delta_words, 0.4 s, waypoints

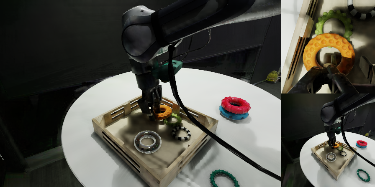R 40 347 460, 18 97 -12, -49 -2 -87, 46. Camera 376, -2 49 87, 100 4 0

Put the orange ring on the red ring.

R right 4 down 1 near 2 tipaway 0 open 1
